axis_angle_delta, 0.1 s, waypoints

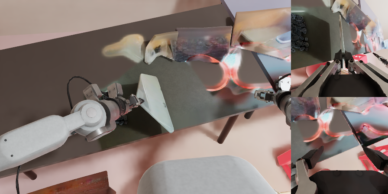R 546 -444 131, 63 -13 -77, -20 -98 1, 100. L 511 45 189, 50 -52 -69, 12 -75 65, 5. Camera -8 69 1098, 51 -4 -86, -7 -100 0

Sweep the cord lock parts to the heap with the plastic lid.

right position: -0.1 0.0 -0.1; rotation: 0.94 -0.28 0.20 0.1
left position: -1.4 -4.9 -4.0; rotation: -0.94 -0.24 0.23 18.4; gripper: 0.0
